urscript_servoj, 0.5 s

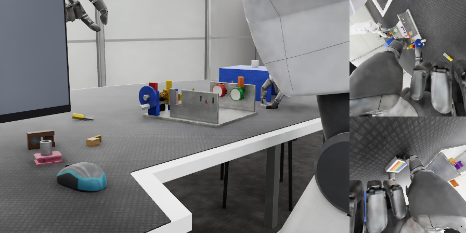R joints 107 -71 -72 114 -79 -46 -27, 313 -300 11, 17 30 -94, -87 49 0, 42, tips -55 -71 198, -53 -124 198, -28 -79 94, -8 -80 88, 11 -86 81. L joints 85 -78 13 89 -68 51 -1, 413 305 264, -43 -50 -75, 87 0 -50, 17, tips -47 85 188, -46 111 189, -26 85 90, -5 87 85, 13 92 75. Camera -397 926 251, 67 -72 -20, -73 -68 0
servoj([1.8604, -1.2423, -1.2602, 1.9876, -1.3833, -0.7980, -0.4784]) # right
rq_move(143) # right
set_thumb([-0.055, -0.071, 0.198]) # right
set_index([-0.053, -0.124, 0.198]) # right
set_middle([-0.028, -0.079, 0.094]) # right
set_ring([-0.008, -0.080, 0.088]) # right
set_little([0.011, -0.086, 0.081]) # right
servoj([1.4855, -1.3568, 0.2292, 1.5541, -1.1887, 0.8966, -0.0200]) # left
rq_move(209) # left
set_thumb([-0.047, 0.085, 0.188]) # left
set_index([-0.046, 0.111, 0.189]) # left
set_middle([-0.026, 0.085, 0.090]) # left
set_ring([-0.005, 0.087, 0.085]) # left
set_little([0.013, 0.092, 0.075]) # left

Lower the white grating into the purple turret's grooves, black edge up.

servoj([1.8301, -1.2597, -1.2208, 1.9845, -1.3990, -0.7736, -0.4855]) # right
rq_move(173) # right
rq_move(205) # left
